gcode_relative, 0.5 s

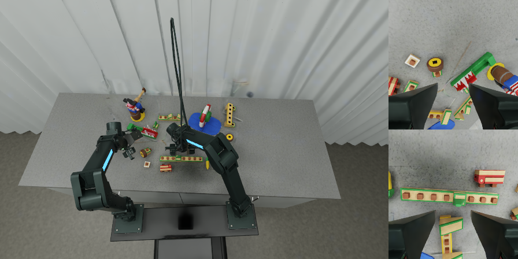R 295 16 115, -2 10 -99, -4 99 10, 54. L 324 289 190, 34 0 -94, 81 51 30, 48. Camera -93 -45 1137, 46 -1 -89, -3 -100 -1

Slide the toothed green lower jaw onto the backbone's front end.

T1 G91 G1 X-1.8 Y-14.6 Z-30.4 A-0.7 B-9.7 C53.8 S54.5
T2 G91 G1 X13.4 Y-14.9 Z-12.1 A2.8 B1.9 C-3.0 S49.9
